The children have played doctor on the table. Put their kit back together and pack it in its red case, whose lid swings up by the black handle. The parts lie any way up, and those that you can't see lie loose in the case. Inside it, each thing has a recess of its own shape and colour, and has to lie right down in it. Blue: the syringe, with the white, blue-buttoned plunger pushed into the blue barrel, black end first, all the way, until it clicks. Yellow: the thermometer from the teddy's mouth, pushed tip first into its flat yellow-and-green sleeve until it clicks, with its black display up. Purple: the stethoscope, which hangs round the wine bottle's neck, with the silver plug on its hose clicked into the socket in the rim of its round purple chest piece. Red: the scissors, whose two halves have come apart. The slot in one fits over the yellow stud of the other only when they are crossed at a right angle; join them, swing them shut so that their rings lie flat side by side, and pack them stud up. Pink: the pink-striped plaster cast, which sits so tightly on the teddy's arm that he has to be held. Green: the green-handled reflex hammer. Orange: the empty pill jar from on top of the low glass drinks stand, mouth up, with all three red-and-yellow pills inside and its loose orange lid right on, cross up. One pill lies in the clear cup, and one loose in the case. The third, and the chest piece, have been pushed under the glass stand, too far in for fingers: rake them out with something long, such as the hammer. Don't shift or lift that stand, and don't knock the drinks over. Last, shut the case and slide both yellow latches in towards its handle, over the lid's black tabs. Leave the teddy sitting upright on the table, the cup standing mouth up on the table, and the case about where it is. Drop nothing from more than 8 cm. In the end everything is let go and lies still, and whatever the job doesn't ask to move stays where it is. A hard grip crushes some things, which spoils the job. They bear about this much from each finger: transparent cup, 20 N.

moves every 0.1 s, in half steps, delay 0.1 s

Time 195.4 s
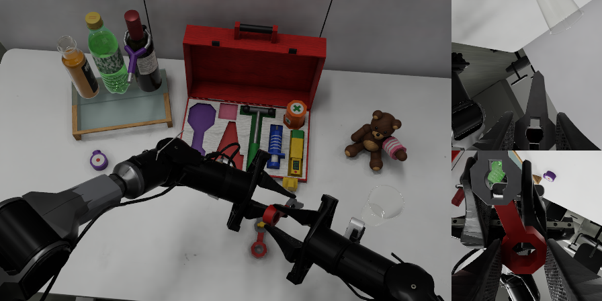C565 R519679302430540559464552422032 L527689309591538481537451579035

hold
hold
hold
hold
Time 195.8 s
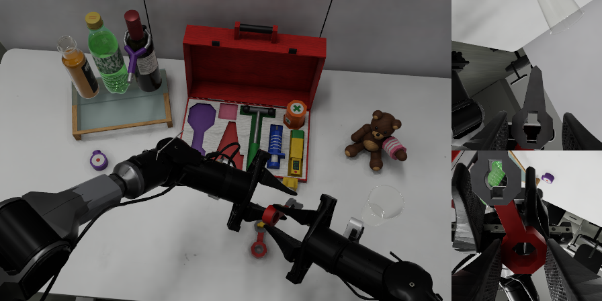C565 R519680302430541559464551422032 L527689309591537481537452579040

hold
L492500501
L486498501
L476496502
L470494503
L460494503
L454494506
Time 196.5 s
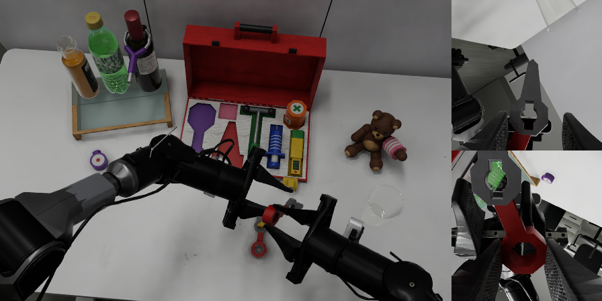C565 R519680302430541559464551422032 L525687310591536481536451580040

R496504502509490489490 L440500503515504511500
R492508505516482479490 L430506502531506515500
R487514507529468463490 L404510500550510526500
R481516510538458455490 L384512500563514531500
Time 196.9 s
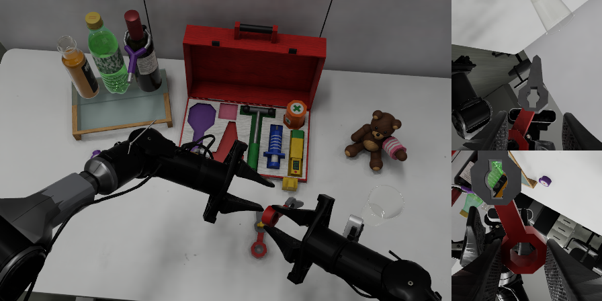C565 R518681303430543557472557423032 L515684312590541483539445574040

R481520512544452448490 L370514501569514536500
R481520512544448448490 L366516504572512540500
R483524512544446448490 L364518506570512542500
R485526509544444450490 L364518506568510544500
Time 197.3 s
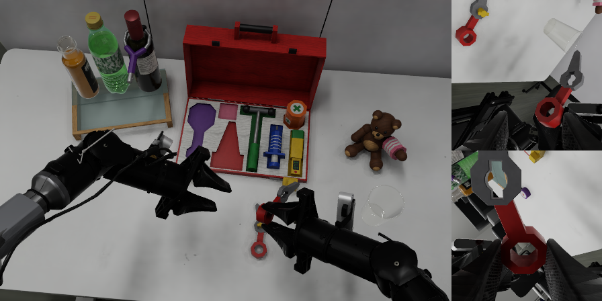C565 R516686305430551550508575435032 L495683311580560493555431547040

R487528509542442450490 L362520508566510546500
R489530511542440452490 L362520508564510549500
R491532511542438452490 L360520510563508551500
R493534511540438454490 L361520512561508553500
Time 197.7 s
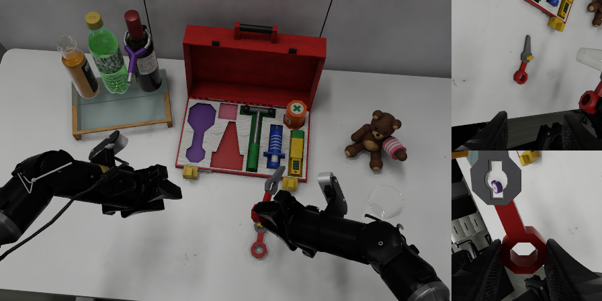C565 R514691307432560541547579461032 L473684311564576513574435518040

R497534512540436454490 L361518514557506555500
R499536512538436457490 L361516516555506559500
R501536512536434457490 L361512516552506562500
R503538512535432459490 L361508518550504564500
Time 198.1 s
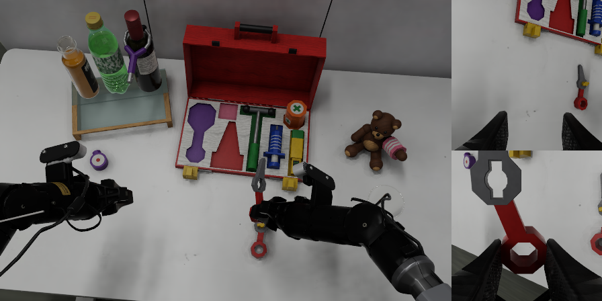C565 R514698308436570531573568497032 L451685311542584535590457497040

R507540513535432459490 L375504519543504560500
R511540513533430459490 L391500517537504555500
R513542515531428461490 L419498515526504544500
R515542515531428461490 L439498513521504534500
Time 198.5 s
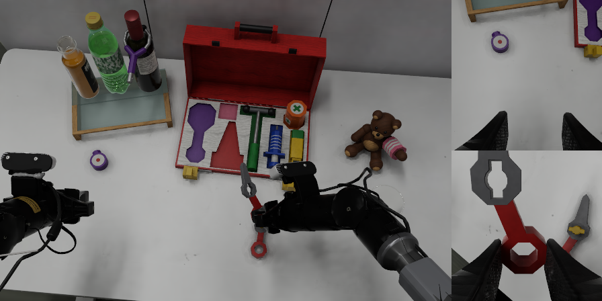C565 R516705310443579521580548537032 L432685313517584552599487489040

R517542517529426463490 L463500511514502521500
R519542516527426464490 L481500512509502511500
R524542518523426464490 L491500511506502505500
R526542518521424464490 L495500508504502504500
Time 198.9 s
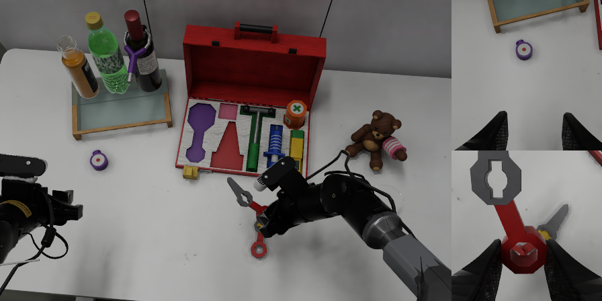C565 R519712312453588512565525572032 L427685313509583556599498488040

R528542520519424466490 L497500508504502504500
R530542519517422466490 L499500508
R532540521515422467490 L499502506
R534540523513422467490 L498502504
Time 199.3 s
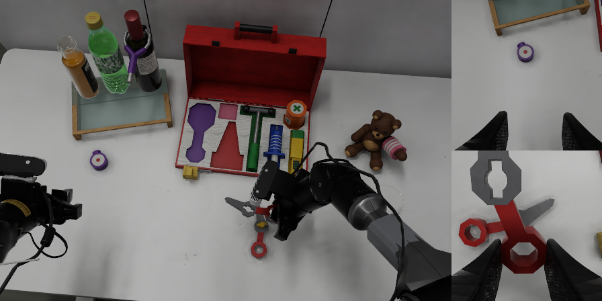C565 R524720315467594504532507594032 L426684314508582557599499487040

R534540523511424469490
R536540523509426469490
R525536516504450480490
R515530509503474490490
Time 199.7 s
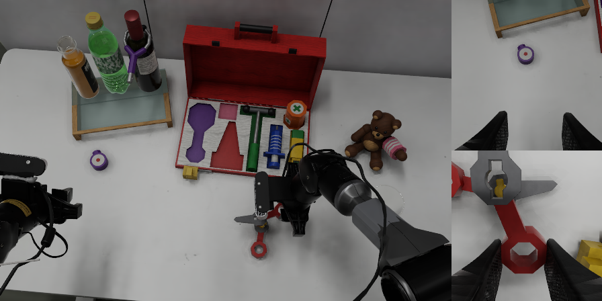C565 R529727319483599499492499600032 L426684314508581558599499487040

R505522506502490496490
R501516506
R500512502
R500508502
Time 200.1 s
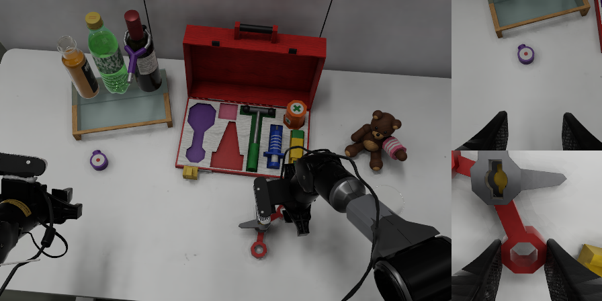C565 R530730319486599498485500599032 L426684314508581558599499487040

R502506500
R502506498
R502504498
R502504498
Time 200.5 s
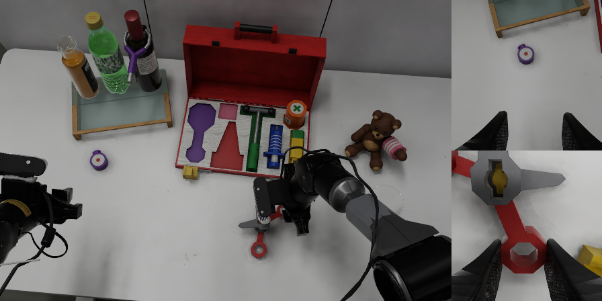C565 R530731320486599499485499599032 L426684314508581558599499487040

hold
hold
hold
hold
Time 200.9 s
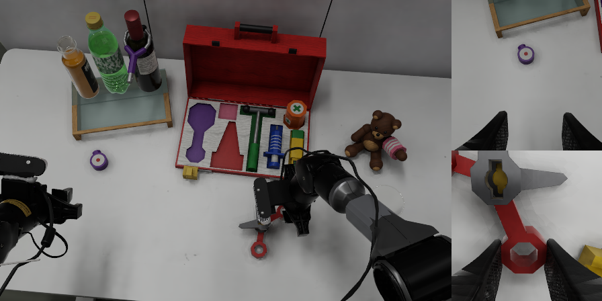C565 R530731319486599499485499599032 L426684314508581558599499487040

hold
R498504500
R498506500
R498508500500500498490
R500508500
R500506502
hold
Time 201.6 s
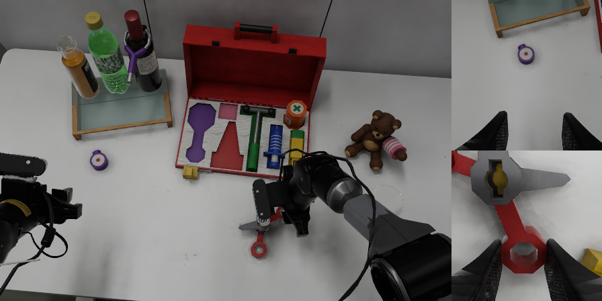C565 R530732319487599498484499599032 L426684314508581558599499487040

hold
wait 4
R500500500
R500502500
R500504500
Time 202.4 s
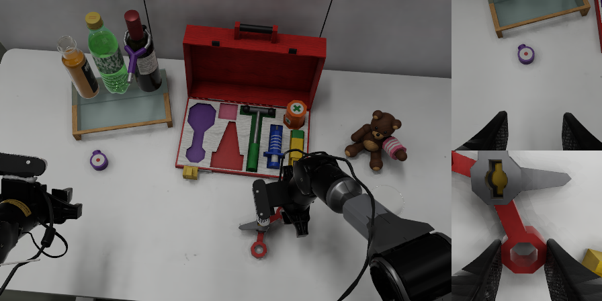C565 R530733319487599498484500599032 L426684314508581558599499487040

R500504500
R500504498
R500506498
R500506498
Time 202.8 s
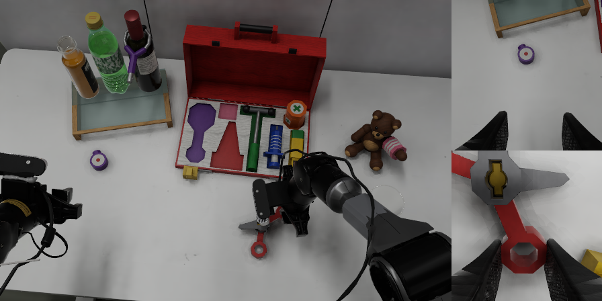C565 R530733320487599499484499599032 L426684314508581558599499487040

R500506498
R500506498
R500508496
R500512496
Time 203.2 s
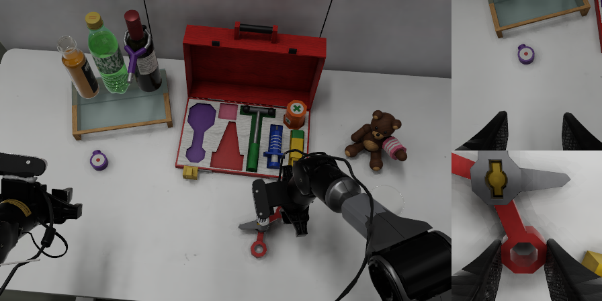C565 R530734320487599499484499599032 L426684314508581558599499487040

R502514496
R502516496
R500512498
R500506498
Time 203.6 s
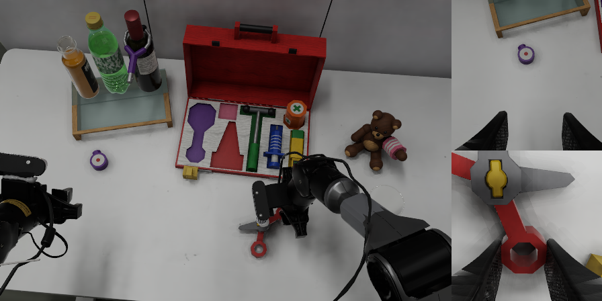C565 R530736320487599499485499599032 L426684314508581558599499487040

R500504498
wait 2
R500500498
R500498498
R503500492498512498490
R505500486498526498490
R506500481500538500490
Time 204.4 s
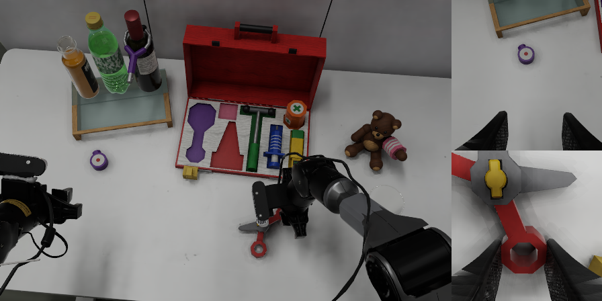C565 R530736320487599499488500599032 L426684314508581558599499487040

R506500479500542500490
R504500480500542500490
R504500480500542500490
R504500478500542500490
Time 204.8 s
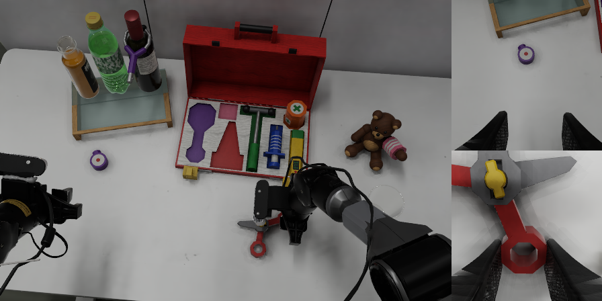C565 R531736317487599501510500599032 L426684314508581558599499487040

R502500480500542500490
R502500480500540500490
R500500480500540500490
R500500480500542500490
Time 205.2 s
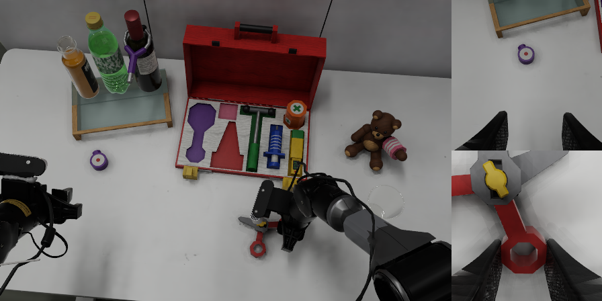C565 R531736314488599504533500594032 L426684314508581558599499487040

R498498480500542500490
R498500480500542500490
R496500480500542500490
R496500480500542500490
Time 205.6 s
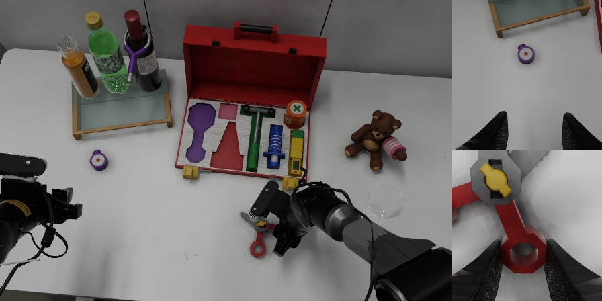C565 R531736311489599507554500584032 L426684314508581558599499487040

R496500480500542500490
R494500480500542500490
R494500480500542500490
R492500483500542500490
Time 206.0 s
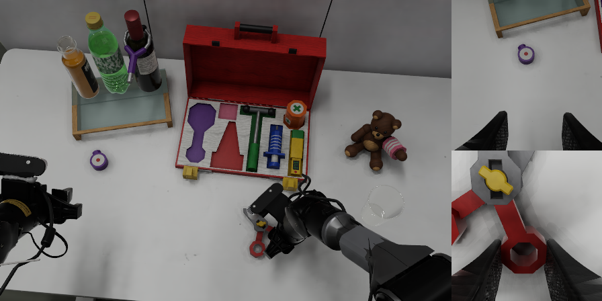C565 R529736308491599509572500569032 L426684314508581558599499487040

R492500483500542500490
R495500488500530500490
R495498488500528500490
R495498488500530500490
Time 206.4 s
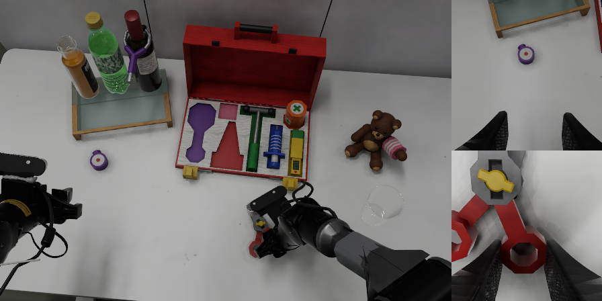C565 R528737306493599511585500552032 L426684314508581558599499487040

R497498488500526498490
R501498492500516498490
R503498494500506498490
R504498496500502498514
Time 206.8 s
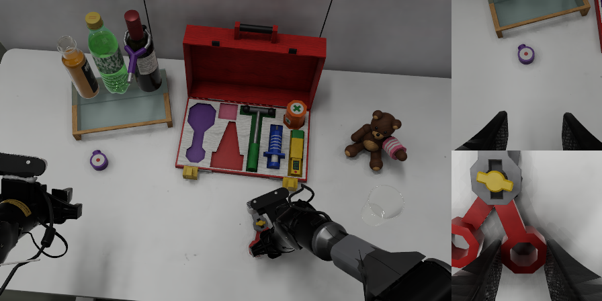C565 R527737305494599512591500541032 L426684314508581558599499487040

R504498496500500498508
R504498496500500498506
R504498496
hold
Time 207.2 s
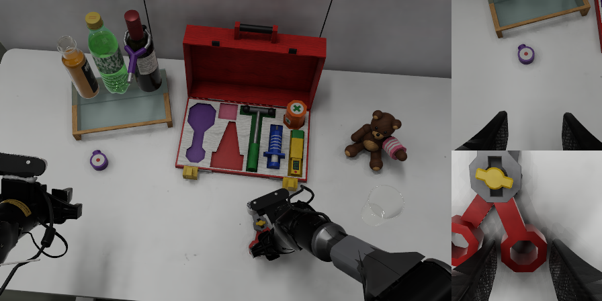C565 R527737304495599512591500541040 L426684314508581558599499487040

hold
hold
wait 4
R500490500
R500478500
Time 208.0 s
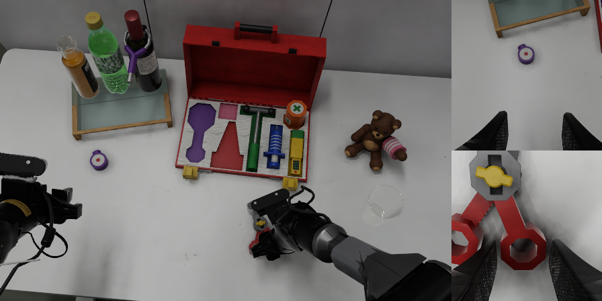C565 R527736304495599512591500541039 L426684314508581558599499487040

R500462500
R498450502
R488456499508506503532
R482466496519512506532
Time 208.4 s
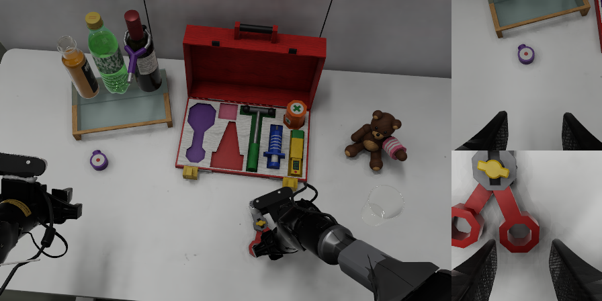C565 R528731303496599512591499541046 L426684314508581558599499487040

R475476488525518510540
R475480486527520514529
R475484488523516514517
R475486492519512514500
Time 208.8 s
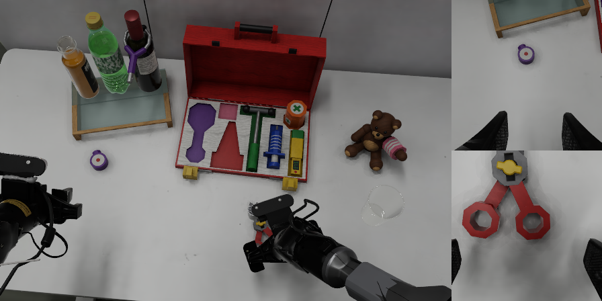C565 R525727300494597524594498533095 L426684314508581558599499487040

R484492497513506509500
R488496501506504505500
R492498505
R494498505
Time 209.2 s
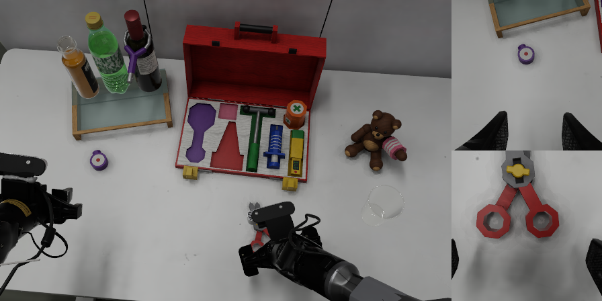C565 R523725299492595531596499528097 L426684314508581558599500487040

R494498505
R494498505
R494498505
R496498504
R496498502
hold
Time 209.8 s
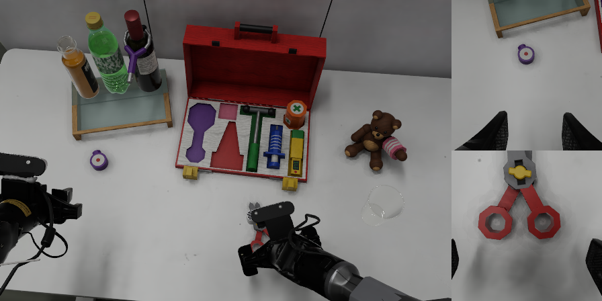C565 R523725299491595531596500528097 L426684314508581558599500487040

hold
R497516510
R495532516
R495534516
R499534514
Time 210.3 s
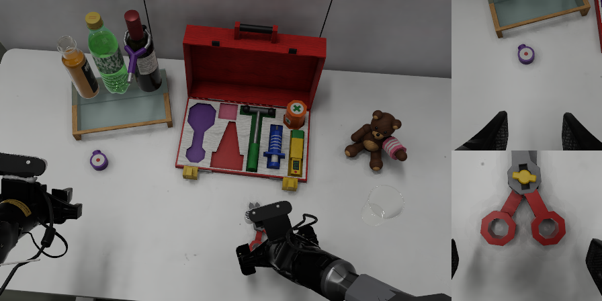C565 R522727301490594532596501529097 L426684314508581558599500487040

R501532512
R501532510
R503524506
R505520506
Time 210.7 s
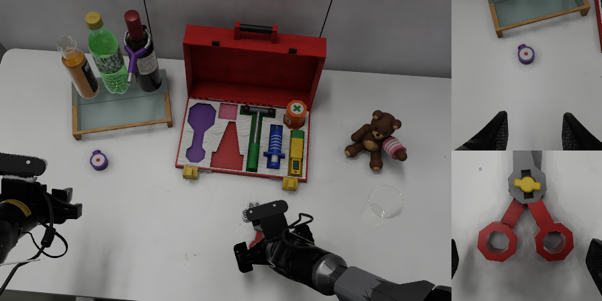C565 R521732303489594532595501530097 L426684314508581558599500487040

R506520505
R506522505
R506520503
R506518503
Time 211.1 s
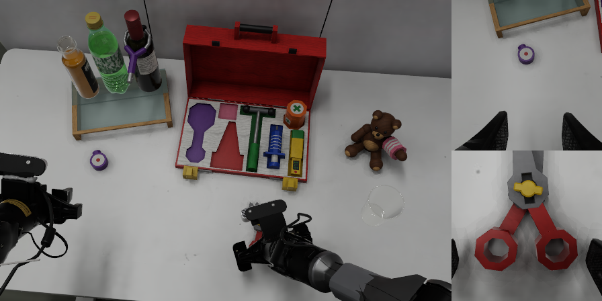C565 R520734303489594532595501530097 L426684314508581558599500487040

R506518503
R506516501
R506512501
R508510499
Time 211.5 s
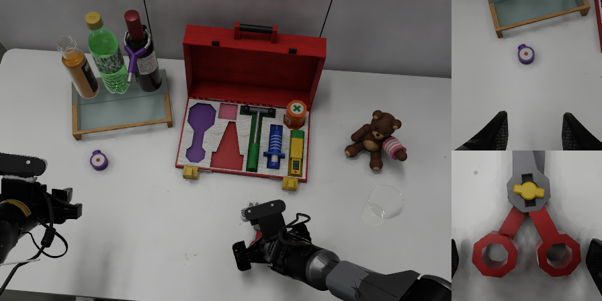C565 R520735304489594532596501530097 L426684314508581558599500487040

R508508499
R508508499
R508508499
R506508499498502498468
R504504500498502500468
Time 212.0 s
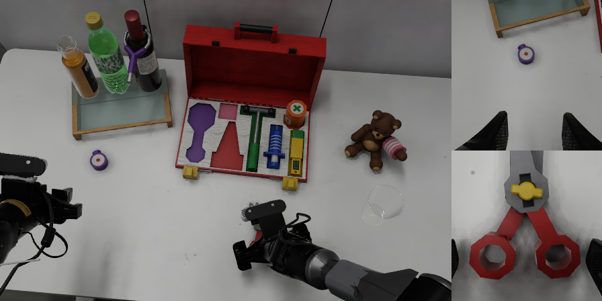C565 R520736304490594532596500529091 L426684314508581558599500487040

R502502500500500500481
hold
hold
hold
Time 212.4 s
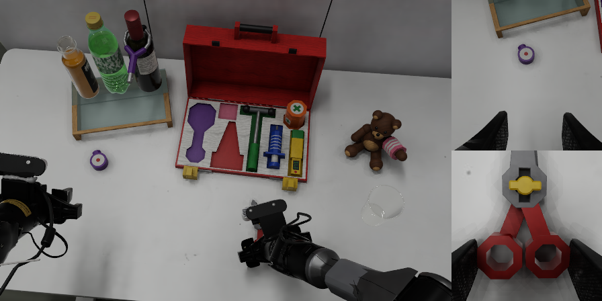C565 R521736304490594532596500529066 L426684314508581558599500487040

hold
R502502498500500500460
R502502498500500500460
R502500498500500500460
R502500498500500500460
